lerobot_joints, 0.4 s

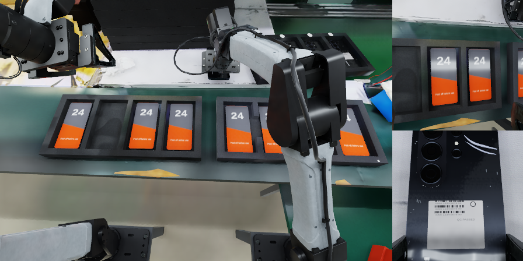R joints 20 140 116 -36 8 16, 563 -46 47, 51 4 -86, 4 -100 -2, 78. L joints 11 86 97 -78 18 3, 328 235 285, 43 -24 -87, -1 -96 26, 97. Camera 59 8 561, 43 3 -90, 4 -100 -1
{"right_j1.pos": 20.4, "right_j2.pos": 140.4, "right_j3.pos": 116.2, "right_j4.pos": -36.0, "right_j5.pos": 8.2, "right_j6.pos": 16.0, "right_grip.pos": 80, "left_j1.pos": 10.5, "left_j2.pos": 86.0, "left_j3.pos": 97.0, "left_j4.pos": -77.7, "left_j5.pos": 18.5, "left_j6.pos": 3.5, "left_grip.pos": 99}

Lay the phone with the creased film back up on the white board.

{"right_j1.pos": 20.5, "right_j2.pos": 142.0, "right_j3.pos": 116.2, "right_j4.pos": -32.1, "right_j5.pos": 10.6, "right_j6.pos": 15.8, "right_grip.pos": 69, "left_j1.pos": 11.1, "left_j2.pos": 86.2, "left_j3.pos": 97.1, "left_j4.pos": -79.7, "left_j5.pos": 18.2, "left_j6.pos": 4.3, "left_grip.pos": 100}
